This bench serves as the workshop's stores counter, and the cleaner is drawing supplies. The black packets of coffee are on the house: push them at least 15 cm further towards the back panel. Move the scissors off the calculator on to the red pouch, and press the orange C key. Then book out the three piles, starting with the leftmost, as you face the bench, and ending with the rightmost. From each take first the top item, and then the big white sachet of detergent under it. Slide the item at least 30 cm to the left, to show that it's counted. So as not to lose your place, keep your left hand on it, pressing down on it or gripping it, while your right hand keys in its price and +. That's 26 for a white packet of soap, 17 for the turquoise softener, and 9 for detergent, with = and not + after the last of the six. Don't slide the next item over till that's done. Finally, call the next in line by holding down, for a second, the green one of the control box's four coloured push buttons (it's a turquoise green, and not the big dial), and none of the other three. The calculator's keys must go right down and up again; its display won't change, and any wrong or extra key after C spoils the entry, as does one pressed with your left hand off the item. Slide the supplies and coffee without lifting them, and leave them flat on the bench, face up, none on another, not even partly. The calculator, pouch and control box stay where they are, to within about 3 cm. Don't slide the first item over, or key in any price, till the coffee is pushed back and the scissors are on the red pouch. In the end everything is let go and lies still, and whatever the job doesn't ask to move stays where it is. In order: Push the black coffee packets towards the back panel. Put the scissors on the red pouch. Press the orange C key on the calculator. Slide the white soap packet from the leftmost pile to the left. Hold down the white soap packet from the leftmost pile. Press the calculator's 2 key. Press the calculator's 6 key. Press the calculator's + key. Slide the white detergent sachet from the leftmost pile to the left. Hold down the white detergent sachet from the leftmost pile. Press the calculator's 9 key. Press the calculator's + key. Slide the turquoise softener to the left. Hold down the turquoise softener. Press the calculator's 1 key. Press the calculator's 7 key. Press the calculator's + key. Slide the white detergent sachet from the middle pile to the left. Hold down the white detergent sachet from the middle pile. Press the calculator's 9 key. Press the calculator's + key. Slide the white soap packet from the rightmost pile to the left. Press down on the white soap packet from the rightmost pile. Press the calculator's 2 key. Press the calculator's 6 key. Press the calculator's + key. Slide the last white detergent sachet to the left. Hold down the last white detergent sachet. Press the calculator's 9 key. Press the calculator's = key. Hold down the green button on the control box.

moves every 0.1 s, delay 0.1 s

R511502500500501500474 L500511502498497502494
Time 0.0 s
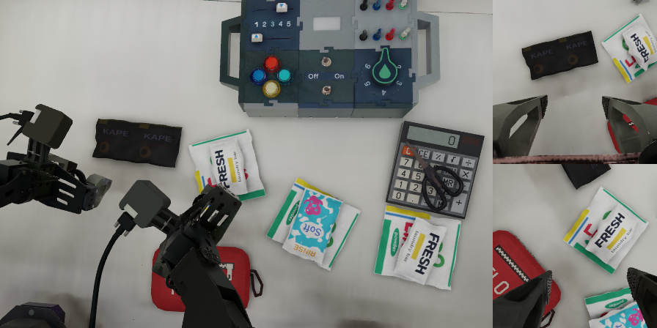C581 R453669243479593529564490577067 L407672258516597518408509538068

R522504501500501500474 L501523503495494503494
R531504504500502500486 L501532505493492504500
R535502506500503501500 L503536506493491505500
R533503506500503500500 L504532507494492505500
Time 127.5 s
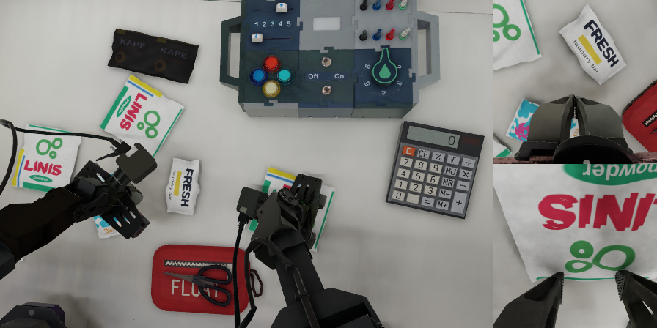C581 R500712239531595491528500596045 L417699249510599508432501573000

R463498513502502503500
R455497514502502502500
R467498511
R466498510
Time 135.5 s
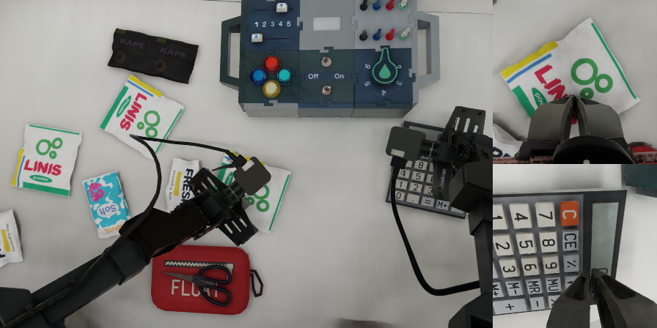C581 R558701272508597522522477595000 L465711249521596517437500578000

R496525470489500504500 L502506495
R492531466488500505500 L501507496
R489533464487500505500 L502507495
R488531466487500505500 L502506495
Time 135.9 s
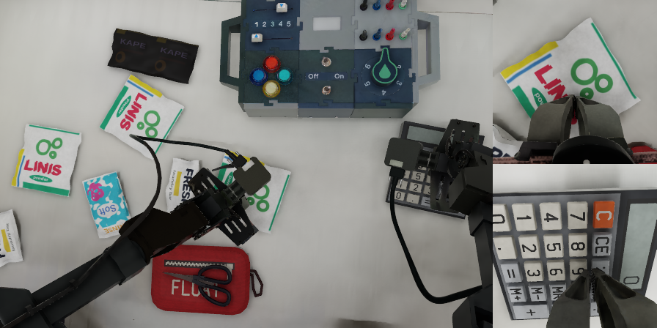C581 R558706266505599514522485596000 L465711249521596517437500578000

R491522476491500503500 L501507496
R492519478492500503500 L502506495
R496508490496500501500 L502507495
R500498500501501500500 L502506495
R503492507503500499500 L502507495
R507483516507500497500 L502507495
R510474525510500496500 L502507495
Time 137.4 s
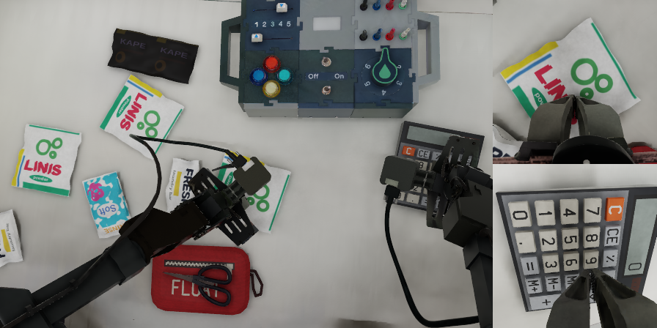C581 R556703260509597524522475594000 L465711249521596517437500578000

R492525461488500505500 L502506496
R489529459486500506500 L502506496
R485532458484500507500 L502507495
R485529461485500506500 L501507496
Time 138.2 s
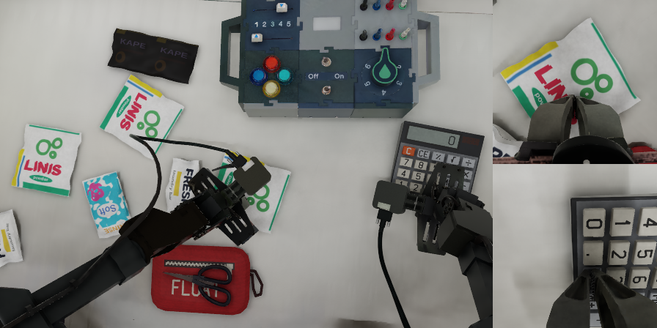C581 R552711247503599510523490597000 L466711249521596517437500578000

R504492509504500498500 L501507496
R508484519508501497500 L501507495
R511478527511501496500 L502507495
R511478528511500496500 L501507496
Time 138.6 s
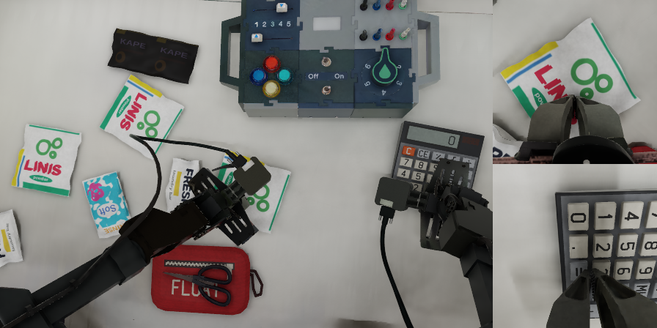C581 R554708251505599516522484596000 L466711249521596517437500578000

R507476517507500498500 L504490497501501499500
R503474507 L506473500502501497500
R501464501499500502500 L502458496502501498500
R501454500498500503500 L498449492
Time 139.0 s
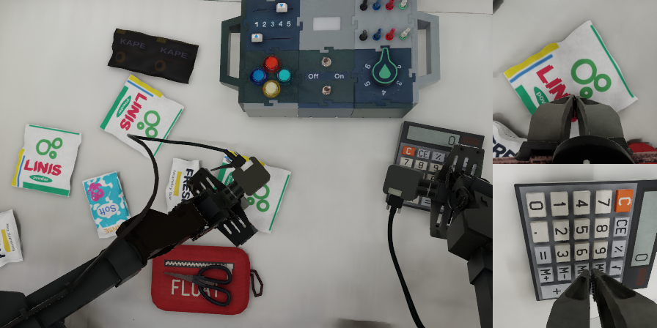C581 R557699257508597523522475594000 L465707249522596518437500578000

R493448506497500505500 L490453486501501499540
R484447511497500505500 L485459481500501499540
R473466516496500505500 L485476481499500500540
R463485520496499505500 L486491483498501501537
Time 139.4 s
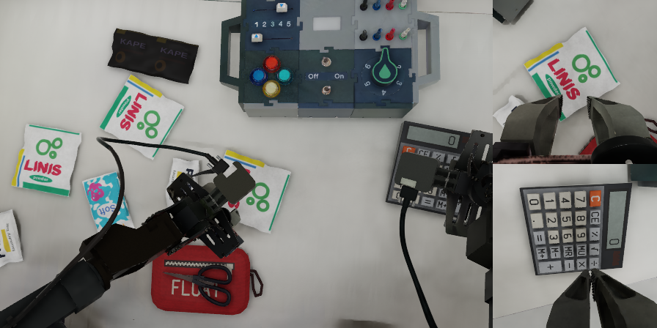C581 R555681259504598520524479595000 L461693245522596518437500578036

R462497521495498505500 L488500485498501502524
R462502521495499505500 L494500490499501501510
R463504522496499504500 L499498495
R462505522496499504500 L502497498
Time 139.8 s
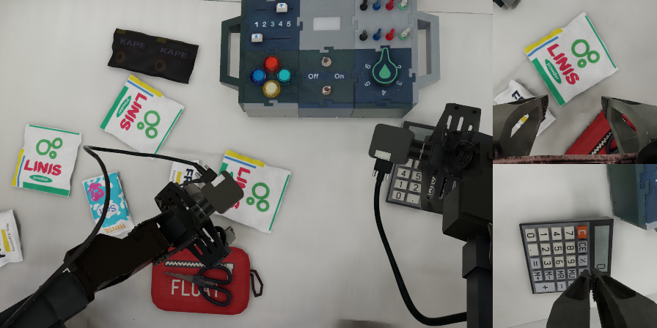C581 R544678268499598517525483596000 L456693241521597516438500578066

R461504523497499504500 L503497498
R461504523497499505500 L503497499
R461504522497499504500 L503497498
R461504522496499504500 L503497498
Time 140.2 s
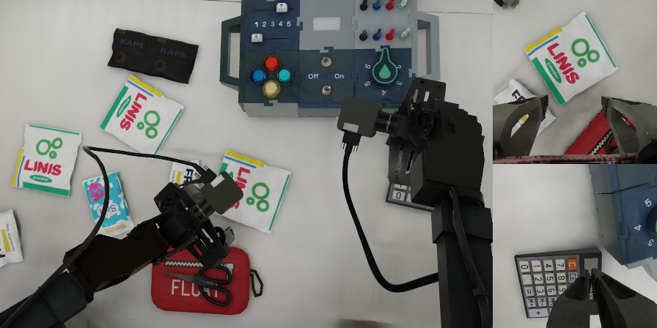C581 R532678276494599515525487596000 L456692241521597516438500578066

R461503523497499504500 L502498499
R461504522497499504500
R460504522497499504500
R460503522497499505500
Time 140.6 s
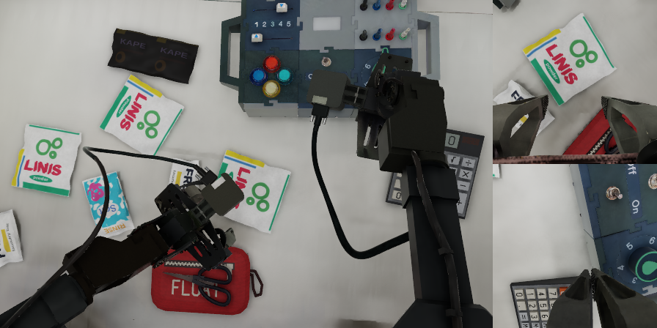C581 R520678285490599513525490596000 L457692241521596516438500579066

R460502523497499505500
R460502523497499504500
R460502523497499504500
R461501521497499504500
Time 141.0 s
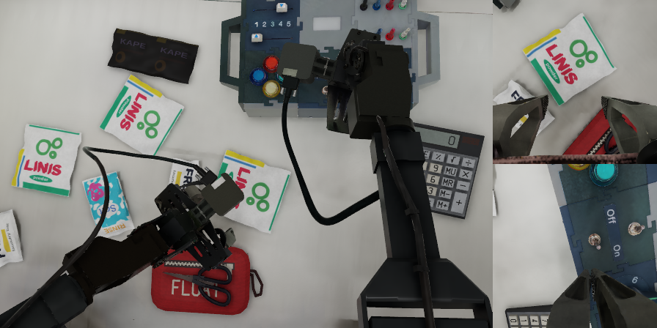C581 R508678294485598510525494597000 L457692241521596516438500579066

R471501513498499503500
R476502511498499503500
R478503511499499503500
R478503511
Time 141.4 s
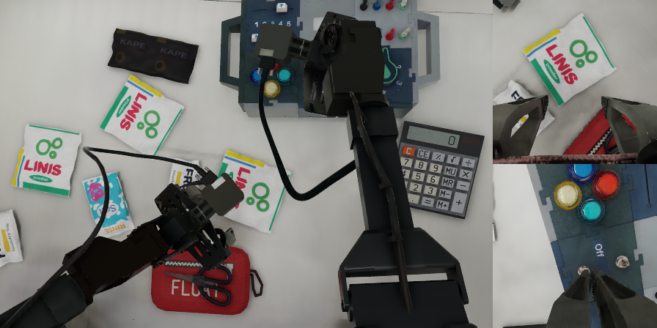C581 R501678299482598509525496597000 L457692241521596516438500579066

R478503508499499502500
R481502507
R484502505499499502500
R486503504
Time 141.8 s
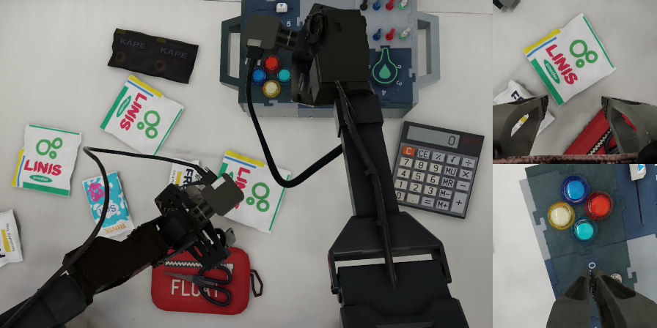C581 R496679303480598508525497597000 L457692241521596516438500579066

R487504503
R487505502
R487505503
R487505502
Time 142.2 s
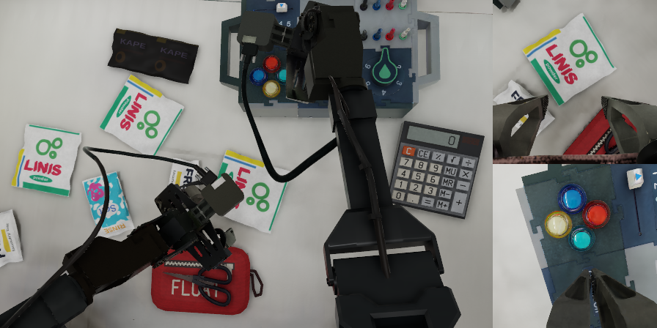C581 R494680305480598508525498597000 L457692241521596516438500579066

R490502502
R492501500
R493500500
R494501499
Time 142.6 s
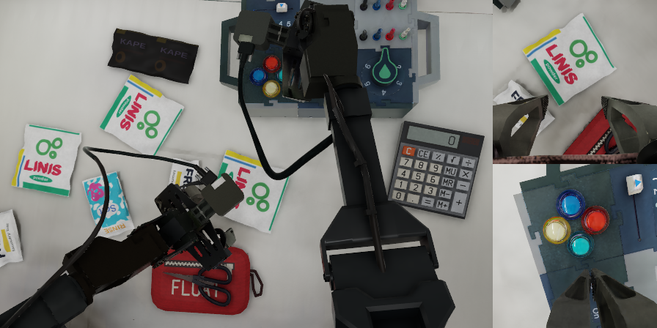C581 R492681305480598508525498597000 L457692241521596516438500579066

R494501499
R493500499
R494500500
R496501499
R498500500
hold
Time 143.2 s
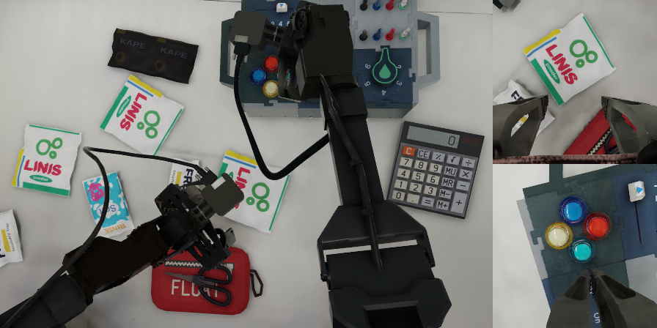C581 R491681305479598507524498597000 L457692241521596516438500579066

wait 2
R496506501
R491511502500501501500
R487516502
R485517503
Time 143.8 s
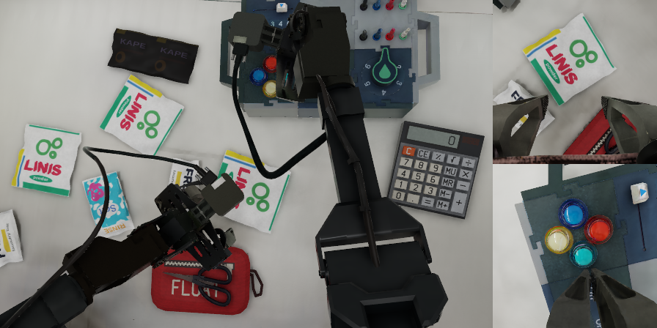C581 R489683306479597507525499597000 L457692241521596516438500579066

R492517499499499499500
R500515497498498497500
R505512496498498497500
R507512496498499497500
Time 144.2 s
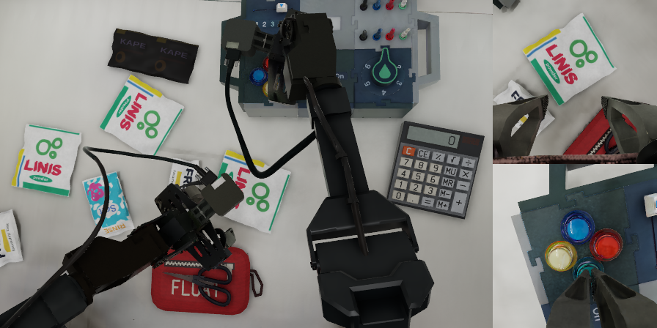C581 R486688305479598506524499597000 L457692241521596516438500579066

R506508497499499497500
R506509496498499497500
R506510495498499497500
R506512494497499497500
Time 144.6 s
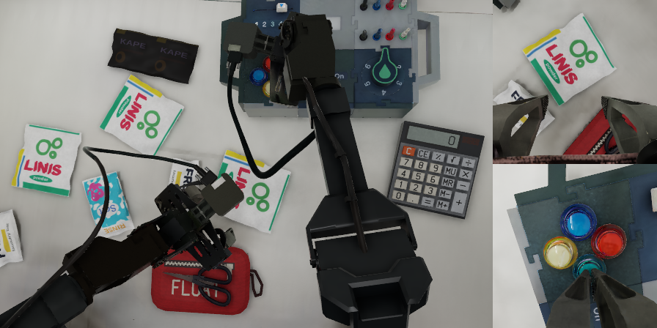C581 R487690305482598505523500597000 L457692241521596516438500579066

R507514493497499497500
R507515493497499497500
R507514494497499497500
R507514493496499497500
